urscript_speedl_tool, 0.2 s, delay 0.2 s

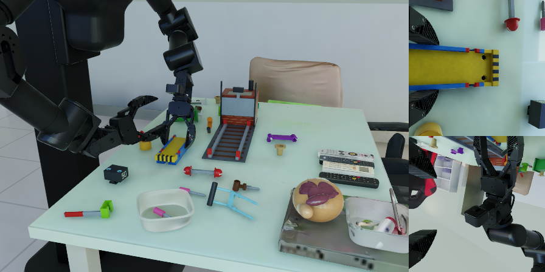R -139 365 1113, 71 -17 68, -27 -96 4, 80. L -102 534 1244, -13 87 -48, -97 -1 24, 68. Camera 556, 0 37 93, 100 0 0

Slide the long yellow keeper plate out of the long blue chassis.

speedl(in_tool([0.000, 0.000, 0.000, 0.00, 0.00, 0.00]), a=5) # right
rq_move(61) # right
speedl(in_tool([0.008, -0.004, -0.006, 0.01, 0.01, 0.01]), a=5) # left
rq_move(189) # left
